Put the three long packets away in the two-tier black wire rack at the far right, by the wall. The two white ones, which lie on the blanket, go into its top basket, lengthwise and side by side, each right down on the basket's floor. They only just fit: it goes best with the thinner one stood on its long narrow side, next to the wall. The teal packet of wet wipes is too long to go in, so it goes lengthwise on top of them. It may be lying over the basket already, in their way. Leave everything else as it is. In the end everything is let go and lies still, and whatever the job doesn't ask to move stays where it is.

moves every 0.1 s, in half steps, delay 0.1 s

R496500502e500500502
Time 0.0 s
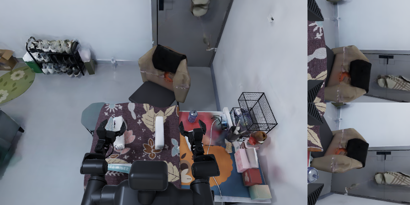C557 R557763391492528596600500509108e563791265 L437767394517528595599498483108e424795267

R487504507e498500504
R471506513500500502500e499500508
R455510518498500504500e499500512
R442514521e500500518
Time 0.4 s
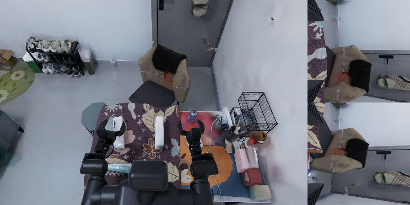C557 R554764392493528596600500508108e562791266 L437767394517528595599498483108e424795267

R430518521498498504500e498500518
R419526518495498507500e498500518
R415532512492500505500e498500522
R412534506492500503500e498500522
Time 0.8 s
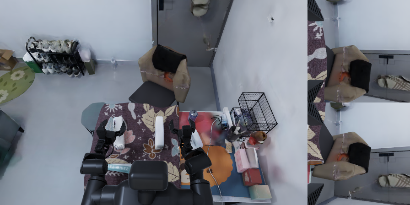C557 R541768396493530595600504506108e562791269 L437767394517528595599498483108e424795267

R409542498490500503500e496500520
R413548490488500501500e496498520
R416552482486500499500e498498520
R425552475486502497500e498498520
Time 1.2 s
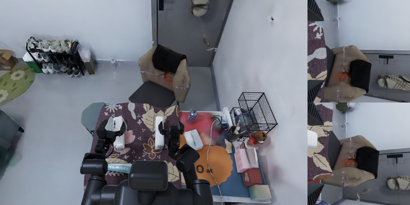C557 R526776396494536593600506504108e561791273 L437767394517528595599498483108e424795267

R435552472486502495500e498498518
R445552469486502495500e500498518
R455546468485502493500e499498514
R465538471487500493500e499498512
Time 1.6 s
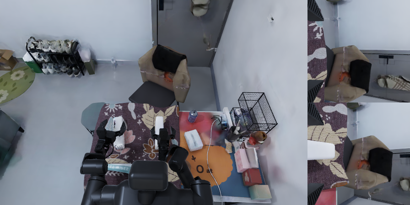C557 R513787389499547588600503500108e561791277 L437767394517528595599498483108e424795267

R476526478491500495500e501498508
R487516487e500500504
R493508495e500500500
hold
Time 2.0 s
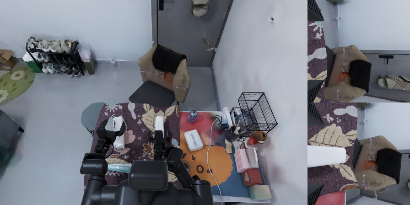C557 R509792385500551586600501500108e561791278 L437767394517528595599498483108e424795267

hold
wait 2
R501520508
R503536516
R505546514
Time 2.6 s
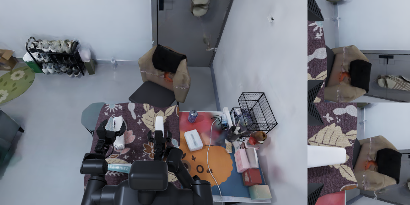C557 R509794387500551586600501499108e562791278 L437767394517528595599498483108e424795267

R505544510e537492509
R503544506e537492511
R503538508
R499536506
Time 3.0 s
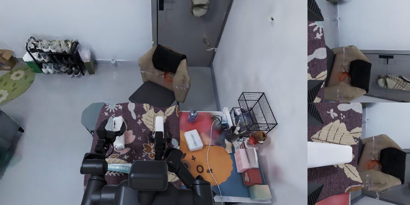C557 R510803389500551586600501499108e568790279 L437767394517528595599498483108e424795267

R499538506
R500526502498500498460
R500510498498500498460e509498505
R500500500500500500460e509498505
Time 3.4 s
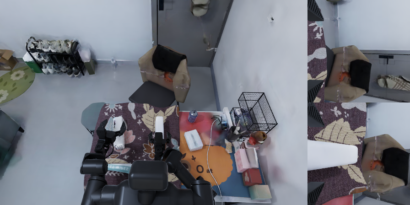C557 R510809390501552586600500499104e569789278 L437767394517528595599498483108e424795267

R500498502502498500460
R500500502500500500460
R500498500500500500466
R500500500500500500475
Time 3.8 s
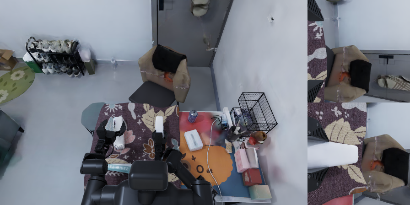C557 R510809389500552586600500500052e570789279 L437767394517528595599498483108e424795267

R500500500500500500478
R500500500500500500479
R500500500500500500479
R508452501500496500490
R514406501500492500490
R539378508504486502490
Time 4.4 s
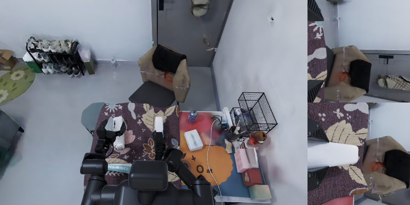C557 R509808388499554584600499502049e570789279 L437767394517528595599498483108e424795267

R559382509506478501490
R575386509506476499490
R575388507506476499490
R575386509506476499490
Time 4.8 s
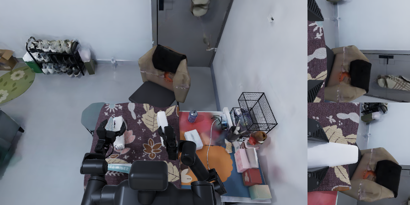C557 R518786388484554583598501518049e580784286 L437767394517528595599498483108e424795267

R575388507504476500490
R551426511506488497490
R527470514506502497490
hold
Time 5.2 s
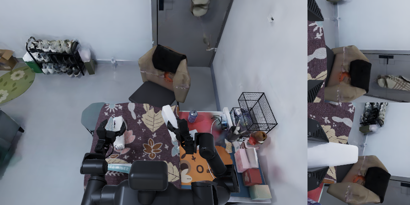C557 R530767389472552581594500533049e596772292 L437767394517528595599498483108e424795267

Re506496499
Re508494499
hold
hold
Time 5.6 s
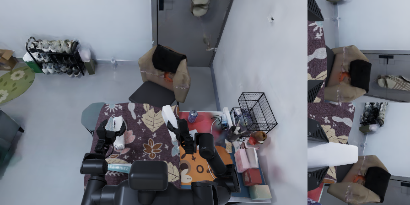C557 R530767389472552581594500533049e596772292 L437767394517528595599498483108e424795267

hold
R502498502e504498500
R507496513e504496504
R519492528504504500490e505492506
R534484545506508501490e507490507
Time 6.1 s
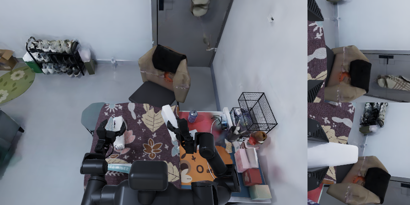C557 R530766390472551581594500533049e597771292 L437767394517528595599498483108e424795267

R541480556506508501490e507488511
R557474569508510501490e509484515
R568466578510510501490e512482517
R580460583512512499490e512478519
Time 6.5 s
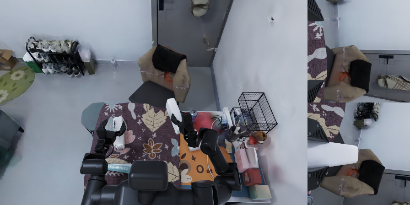C557 R537764400475548584596499529049e598770294 L437767394517528595599498483108e424795267

R593452588514514499490e512476519
R604446587514512497490e514474521
R616442586514512497490e514472521
R628434582516514495490e514470521
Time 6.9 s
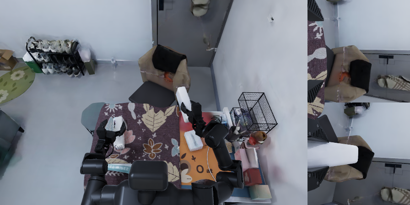C557 R557754419482540590598495521049e600765298 L437767394517528595599498483108e424795267

R638432576515514493490e516468521
R645428567513514493490e516466519
R652428556511514491490e516464519
R657428544511512491490e516464517
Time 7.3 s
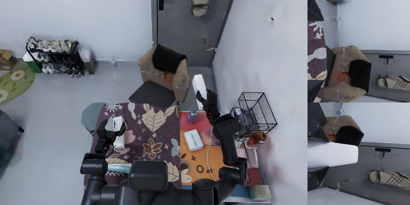C557 R584742434492532594598488513049e603759302 L437767394517528595599498483108e424795267

R659430529509512489490e515464515
R660436515505512489490e515462515
R655440504501510490490e515460513
R654448490499512490490e515462511
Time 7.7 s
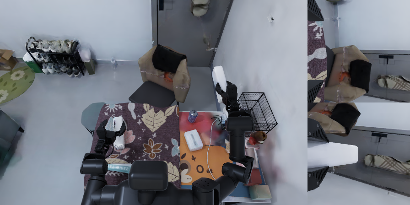C557 R611732439500529596598480506049e606753305 L437767394517528595599498483108e424795267

R649456478497510492490e515464509
R640466469493510495490e515464507
R633474460491510495490e514464505
R618480453492508497490e512466503
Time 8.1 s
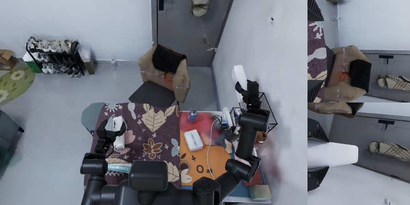C557 R644725435508533594596474501049e609744307 L437767394517528595599498483108e424795267

R610490448490508499490e512468501
R597496445488508501490e512468501
R585500442486506503490e510470501
R571504443486504503490e510472501
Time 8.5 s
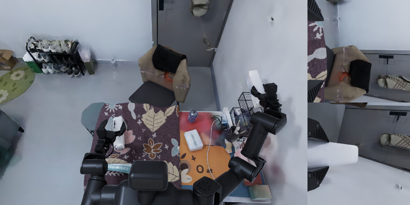C557 R664725424512542590596473499049e611739308 L437767394517528595599498483108e424795267

R561506448488504505490e508476499
R550508453490504505490e508480497
R540506458492504505490e506484497
R531504465492502505490e506486497
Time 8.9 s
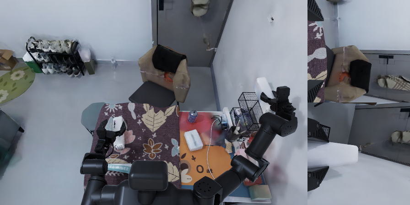C557 R674727415513550586597476500049e612735308 L437767394517528595599498483108e424795267

R522502474494502505490e504488498
R515498485e504494498
R505498493e502498498
R504498496
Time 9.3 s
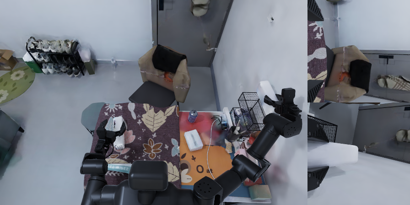C557 R678729410512554583598478500049e613733307 L437767394517528595599498483108e424795267

R506498497
R504496498
R504496498
R504498498
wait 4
R500512496
R499524494
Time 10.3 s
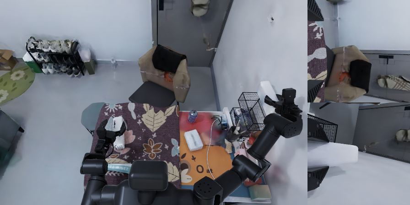C557 R679729409513554583598478499049e613733307 L437767394517528595599498483108e424795267

R498534496
R498536498
R498522500
R498520500
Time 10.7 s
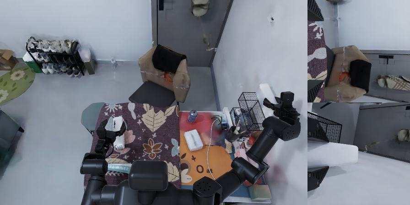C557 R679734408513554583598478499049e613737305 L437767394517528595599498483108e424795267

R496520500
R496522500
R498514500
R498512500
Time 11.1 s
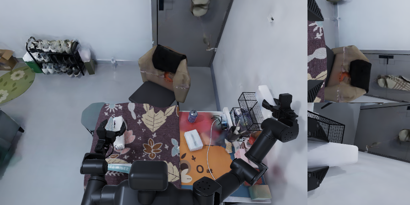C557 R679738408513554583598478499049e612740305 L437767394517528595599498483108e424795267

R498514502
R496516502
R498516500
R498512500
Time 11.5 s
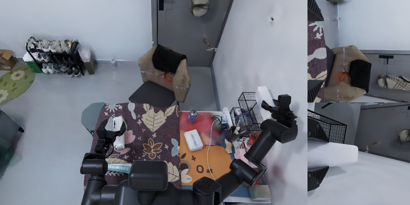C557 R679740408513554583598478499049e612741304 L437767394517528595599498483108e424795267

R498506502
R496502502
R496502502
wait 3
R500520500
R502538500
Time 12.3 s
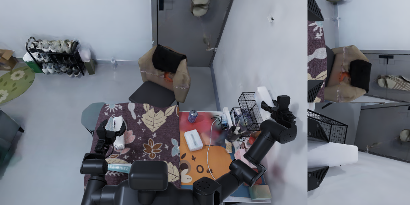C557 R679741408513554583598478499049e612742304 L437767394517528595599498483108e424795267

R502550498
R502550498
R504548498
R502546498
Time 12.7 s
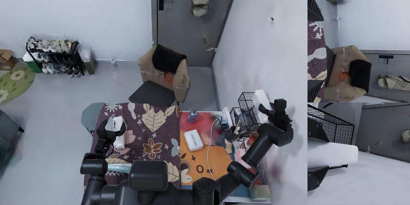C557 R680750408513554583598478499049e610747303 L437767394517528595599498483108e424795267

R504538496
R504532498
R506516497500500500514
R502506498500500500513
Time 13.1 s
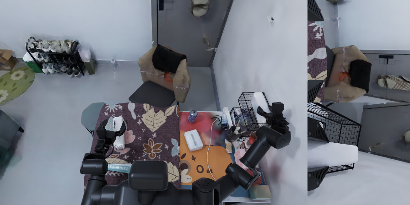C557 R680756408513554583598478499050e609750301 L437767394517528595599498483108e424795267

R500504500500500500510
hold
hold
hold
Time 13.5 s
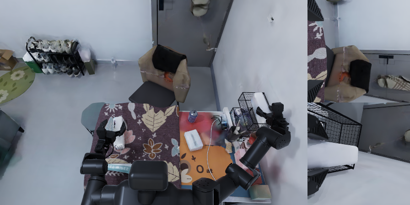C557 R680757407513554583597478499060e609751301 L437767394517528595599498483108e424795267

hold
R502498500499500486500
R504494500499500472500
R502494500499498466500
R502496498499498466500
R494464499499500484500
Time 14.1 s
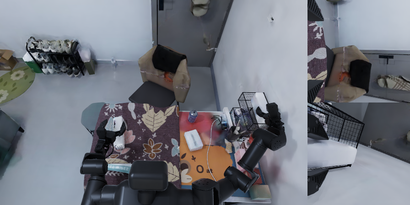C557 R681755408522550584591460500061e608755299 L437767394517528595599498483108e424795267

R484432499500500500500
R474418498507500513518
R463438493508500525518
R459450492509500531527
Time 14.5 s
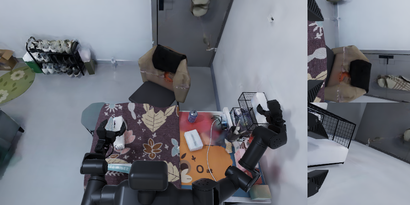C557 R678746407522550584592460499065e609753299 L437767394517528595599498483108e424795267

R459446494511500531519
R459444494511500531525
R459446492511500531518
R478464496508500517512
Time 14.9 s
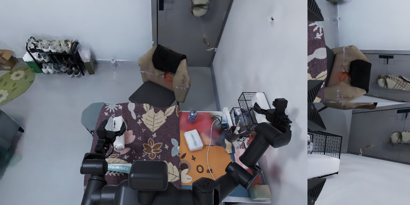C557 R669736405509548587599487497097e609749303 L437767394517528595599498483108e424795267

R494482501502500504505
R498496500
hold
hold
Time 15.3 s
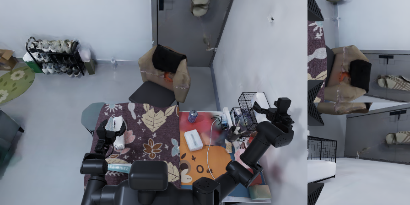C557 R667733405507547588600492497106e609748304 L437767394517528595599498483108e424795266

hold
L500502500e498500500
L502508500498498500500e496500496
L502520500496496498500e491498495
L506530497492496499500e485498491
L504538496490494499500e481496490
L503544494488492499500e479494486
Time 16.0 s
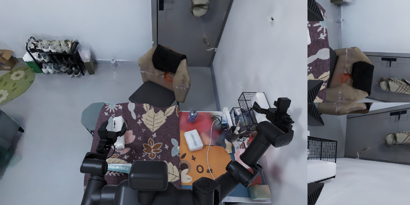C557 R667733405507547588600492497106e609748304 L438771394514531594599496487108e422795265

L503554488486492499500e476494482
L502560482484490499500e474492480
L502564476482490498500e472492481
L499568470478490500500e470490485
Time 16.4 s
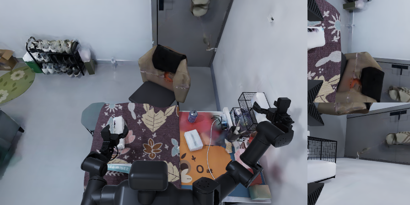C557 R667733405507547588600492497106e609748304 L438781391508541591600494494108e417793262

L493570467476488502500e470490485
L492568461478488502500e472490484
L492566457478490502500e474488480
L492562453476492504500e477490486
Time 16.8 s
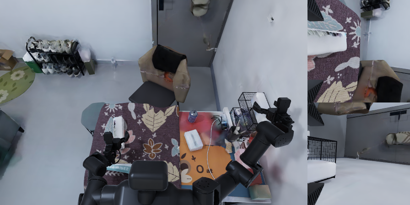C557 R667733405507547588600492497106e609748304 L437793385500553585600494503108e412792259

L488554457478492504500e479490492
L488546459480492504500e481490492
L489540463482494504500e483492492
L491528473488496503500e487494493
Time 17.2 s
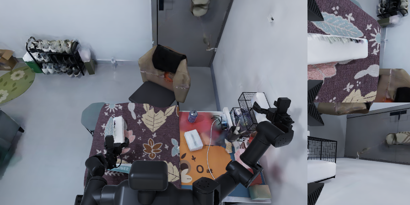C557 R667733405507547588600492497106e609748304 L435805375493566575599498511108e407790257

L495518484494498503500e493496495
L499508492e498498498
hold
hold
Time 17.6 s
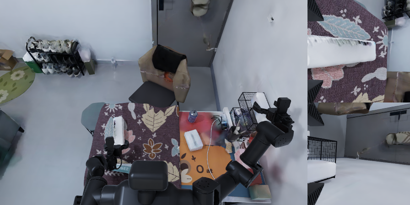C557 R667733405507547588600492497106e609748304 L434808372492569572599500512108e406789256

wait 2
R473506492500494496500 L499510512
R444512485501488492500 L500520524500498500500
R432518482501490490500 L501530532
R432522482499492488500 L502536538
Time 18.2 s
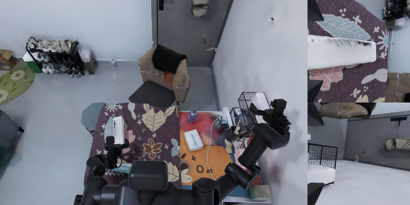C557 R659734403504546589599488502106e608752302 L434811375491569572599500513108e406789257

R432520482501494486500 L498538538
R434520482501496486500 L496538539
R430522484501496486500 L498522522498500500460
R432520484501496484500 L501508508498500500460
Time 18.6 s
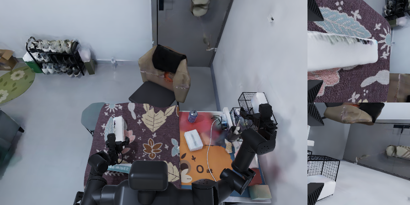C557 R645737399505545589597478506106e603762297 L433818382491569571599500513106e405789261

R430522486501498484500 L502498504500500500460
R428522487503498484500 L502500502500500500460
R426524487503496484500 L502500500500500500471
R428524487503496484500 L502502500500500500475
